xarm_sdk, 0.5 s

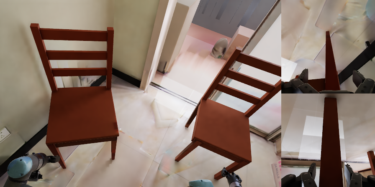R 377 -910 194, 79 -32 -53, 37 93 -1, 58. L 379 353 409, 47 -2 -88, 1 100 -2, 87. Camera -10 8 1447, 66 -15 -74, -5 -99 16
right.set_servo_cartesian([377.1, -909.7, 193.6, -179.4, 58.0, 158.7])
right.set_gripper_position(560)
left.set_servo_cartesian([378.6, 353.5, 409.2, -178.8, 28.2, 179.9])
left.set_gripper_position(849)

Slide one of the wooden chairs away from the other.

right.set_servo_cartesian([326.8, -854.9, 241.0, -181.7, 49.4, 149.0])
right.set_gripper_position(847)
left.set_gripper_position(850)
